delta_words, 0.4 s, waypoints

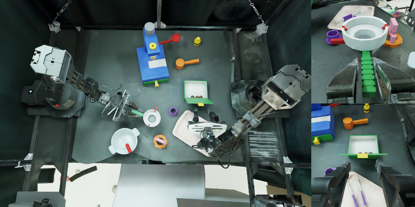R 212 837 208, 1 58 81, 100 2 -2, 45. L -66 920 209, 91 23 -34, -35 1 -93, 16. Camera 983, 1 96 27, 100 -1 0

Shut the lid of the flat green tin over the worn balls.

R open 1 L left 3 down 21 away 1 tipleft 1 close 16
